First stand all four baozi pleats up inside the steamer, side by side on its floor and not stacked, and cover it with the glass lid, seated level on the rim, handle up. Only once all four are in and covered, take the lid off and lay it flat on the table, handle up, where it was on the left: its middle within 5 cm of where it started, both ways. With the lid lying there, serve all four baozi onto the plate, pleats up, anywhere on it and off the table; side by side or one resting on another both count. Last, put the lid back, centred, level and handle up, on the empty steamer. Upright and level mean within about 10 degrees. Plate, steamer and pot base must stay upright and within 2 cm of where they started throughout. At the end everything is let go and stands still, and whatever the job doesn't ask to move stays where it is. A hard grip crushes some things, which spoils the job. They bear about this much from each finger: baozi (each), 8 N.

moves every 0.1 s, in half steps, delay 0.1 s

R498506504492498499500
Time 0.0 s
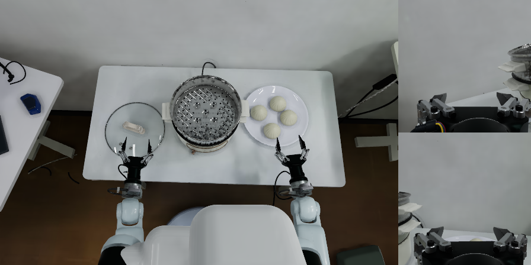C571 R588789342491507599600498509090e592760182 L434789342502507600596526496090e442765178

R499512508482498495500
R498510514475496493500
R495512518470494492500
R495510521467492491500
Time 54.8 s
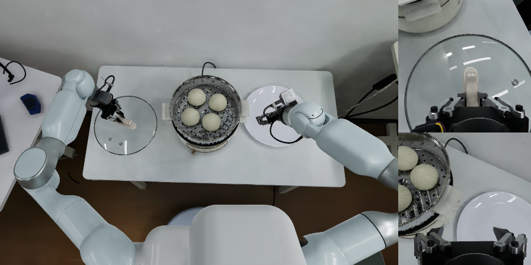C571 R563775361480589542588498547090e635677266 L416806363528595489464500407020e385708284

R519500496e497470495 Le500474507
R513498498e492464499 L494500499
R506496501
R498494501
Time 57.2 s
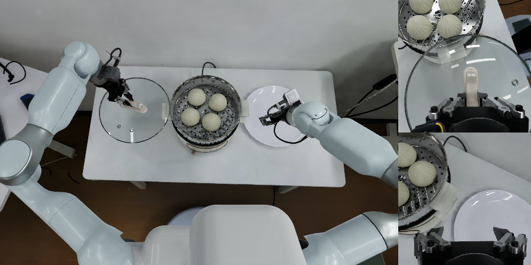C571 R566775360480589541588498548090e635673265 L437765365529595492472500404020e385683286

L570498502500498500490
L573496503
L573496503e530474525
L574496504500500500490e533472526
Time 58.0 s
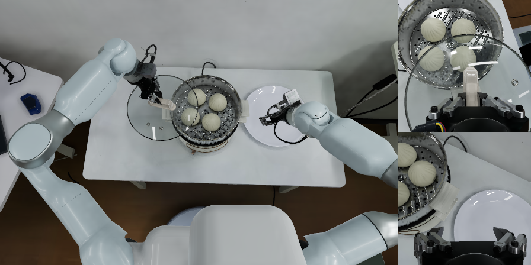C571 R566775360480589541588498548090e635673265 L466764367529595493475501403020e397678295

L573496503e540484526
L573496503500498500490e543484526
L568498506
L566498507500496500490
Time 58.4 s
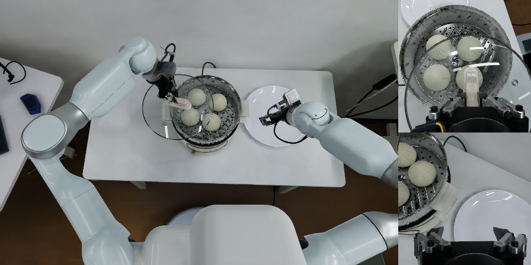C571 R566775360480589541588498548090e635673265 L481763368529595493476500403020e405676301

L571498507
L568496506
L542498505
L534498503
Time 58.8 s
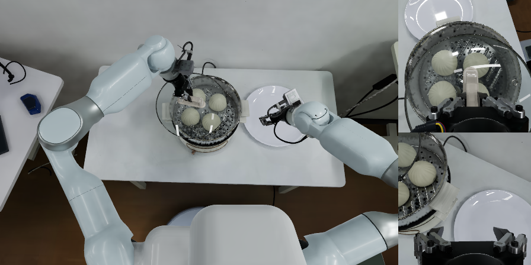C571 R566775360480589541588498548090e635673265 L493763369529595493477501403020e413675305

L535500505500496500490e530484511
L543498502e534480510
L522498504
L515498507
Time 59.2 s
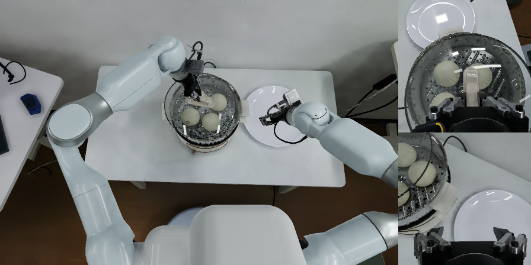C571 R566775360480589541588498548090e635673265 L500763369530595494478501402020e418673307

L516498506
L517498503
L517500503500498500490e517486503
L517500503e518484502
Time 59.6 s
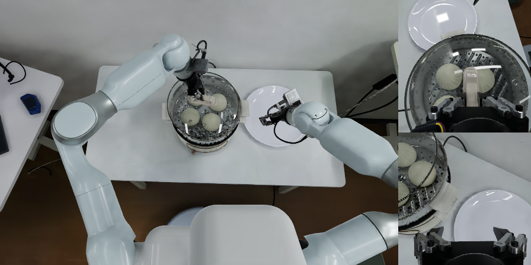C571 R566775360480589541588498548090e635673265 L504762370530595494479500402020e420673308

L510498503
L511498505
L507500503
hold
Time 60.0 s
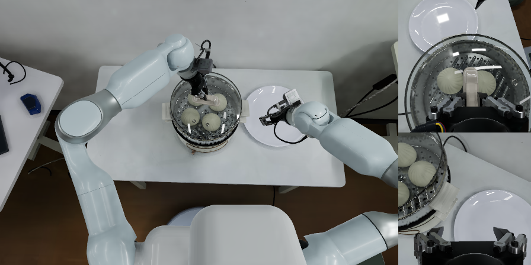C571 R566775360480589541588498548090e635673265 L506762370529595494478501402020e423671309

hold
hold
L495520503
L492542503
L493550500
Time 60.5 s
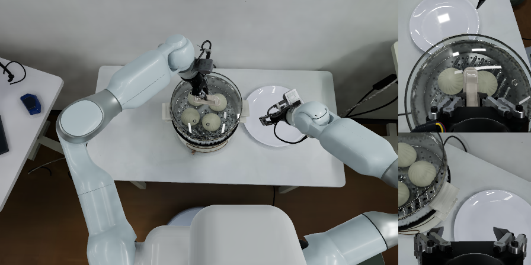C571 R566775360480589541588498548090e635673265 L506766371530595495479501402020e423673309

L494546499
L497532500
L499522498
L499512498500498500536
